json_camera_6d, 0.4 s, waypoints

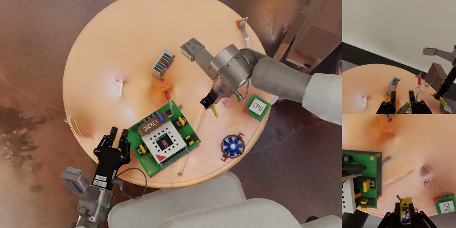R 111 -30 1210, -10 28 95, 79 -56 25, 14. L -125 46 1077, 28 -92 26, 91 16 -39, 23. Camera 1304, 0 -23 -97
{"right": {"position": [0.111, -0.030, 1.210], "rotation": [-0.601, -0.781, 0.166, 0.792, -0.557, 0.251], "gripper": 0.014}, "left": {"position": [-0.125, 0.046, 1.077], "rotation": [-0.314, -0.345, -0.885, 0.908, 0.161, -0.386], "gripper": 0.023}}

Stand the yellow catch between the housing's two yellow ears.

{"right": {"position": [0.083, -0.054, 1.101], "rotation": [-0.488, -0.861, 0.143, 0.833, -0.411, 0.370], "gripper": 0.001}, "left": {"position": [-0.126, 0.043, 1.073], "rotation": [-0.336, -0.295, -0.894, 0.911, 0.141, -0.388], "gripper": 0.024}}
